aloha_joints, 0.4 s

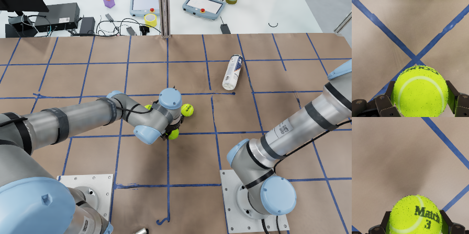R joints 27 -57 86 -119 -89 -108, 429 -911 68, 0 0 -100, 72 -70 0, 63. L joints -127 -101 -121 -47 90 -83, 296 -23 61, 0 0 -100, 71 -71 0, 64. Camera -27 -24 888, 44 -2 -90, -4 -100 1
[-2.224, -1.768, -2.114, -0.828, 1.579, -1.449, 0.73, 0.477, -0.988, 1.494, -2.084, -1.554, -1.881, 0.72]

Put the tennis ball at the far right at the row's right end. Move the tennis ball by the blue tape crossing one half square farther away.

[-2.062, -1.940, -1.900, -0.871, 1.579, -1.287, 0.27, 0.477, -0.988, 1.494, -2.085, -1.554, -1.881, 0.28]
